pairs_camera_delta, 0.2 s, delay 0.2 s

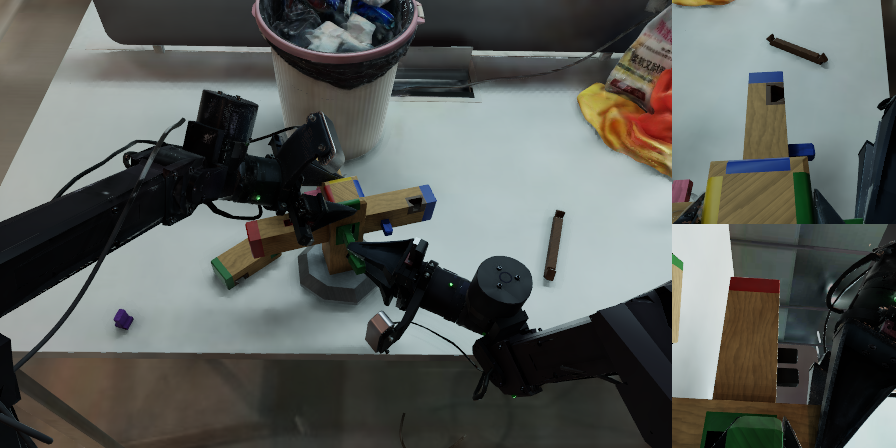R 28 38 676, -89 -39 24, 2 -57 -82, 18. L 7 -37 676, 84 10 54, 26 79 -56, 48. Camera 716, 2 -58 -81

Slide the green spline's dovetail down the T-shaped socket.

R: position x=+2 y=+3 z=+1 rotation rx=-0.6 ry=+0.4 rz=+0.4 grip=-14 | L: position x=+0 y=+0 z=+0 grip=-14
